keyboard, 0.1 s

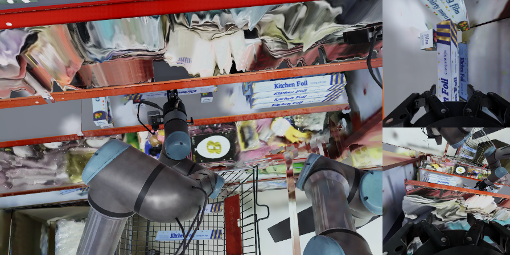R 378 683 483, -22 85 48, -94 -7 -32, 87. L -69 1172 592, -10 48 87, -5 -88 47, 80. Camera 1226, 0 94 35, 100 0 0

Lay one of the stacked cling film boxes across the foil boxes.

L> d2 r13 s15 x1
